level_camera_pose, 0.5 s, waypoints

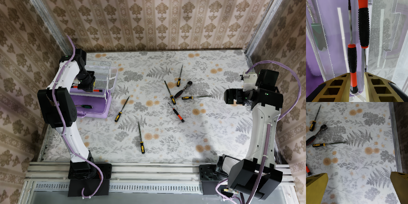R 341 728 424, 2 82 57, 100 -1 -2, 93. L -365 847 569, 1 99 12, 12 -13 99, 17. Camera 954, -4 87 49, 100 5 0
R585682356502582557600499498093 L409712392501599512512487599017

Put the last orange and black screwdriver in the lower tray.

R585682356502583556600499498093 L417692387502599516518484597017
